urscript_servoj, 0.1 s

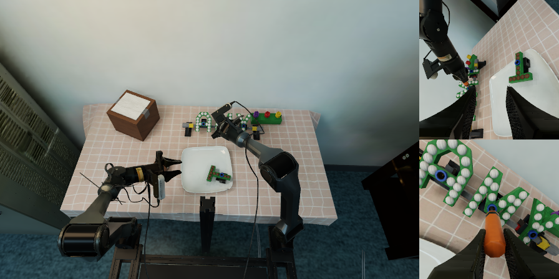R joints 35 113 -83 -40 38 27, 453 -80 132, 63 -2 -77, 43 -82 37, 20. L joints 3 63 -22 92 -64 -4, 205 109 208, 38 -87 -32, -64 0 -77, 34. Camera -190 -1 1019, 54 -1 -84, 1 -100 2
servoj([0.6132, 1.9648, -1.4475, -0.6919, 0.6577, 0.4749]) # right
rq_move(205) # right
servoj([0.0456, 1.0944, -0.3843, 1.6086, -1.1104, -0.0771]) # left
rq_move(168) # left

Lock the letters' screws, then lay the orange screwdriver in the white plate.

servoj([0.6267, 1.9382, -1.4126, -0.6990, 0.6733, 0.3660]) # right
rq_move(255) # right
rq_move(166) # left
